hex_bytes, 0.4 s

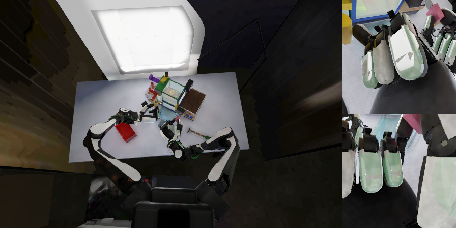R 45 1097 372, 58 40 71, 81 -42 -42, 13, tips 45 97 72, 49 58 75, 24 79 11, 36 79 -5, 51 78 -21. L -102 1112 476, 31 49 82, 84 25 -47, 17, tips 21 -97 66, 22 -51 69, 16 -78 7, 32 -76 -5, 50 -74 -17. Camera 1191, 0 94 35, 100 -1 0

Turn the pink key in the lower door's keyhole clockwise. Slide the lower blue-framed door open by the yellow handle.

8148027F48B5805968FFF800800800800800800800800800800800800800800800800800800800800800FFF800800800800800800800800800800800800800800800
